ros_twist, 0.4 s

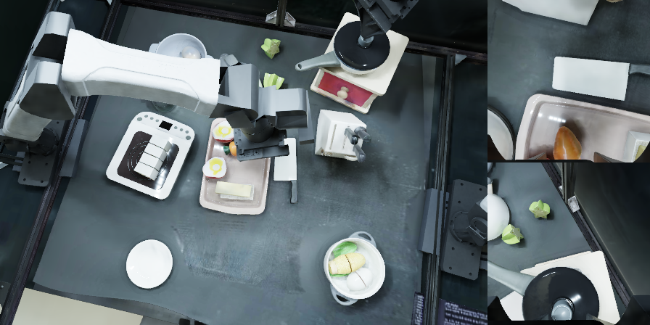R 319 -185 193, 20 33 -92, 87 -49 2, 44. L 82 15 59, 7 -21 -98, -96 -28 -1, 55. Camera -114 -29 712, 23 6 -97, 20 -98 -1

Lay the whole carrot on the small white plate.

right_twist: {linear: {x: 0.001, y: 0.003, z: -0.005}, angular: {x: 0.01, y: 0.01, z: -0.01}}
right_gripper: {position: 0.046}
left_twist: {linear: {x: -0.001, y: 0.002, z: -0.033}, angular: {x: 0.01, y: 0.01, z: 0.00}}
left_gripper: {position: 0.054}
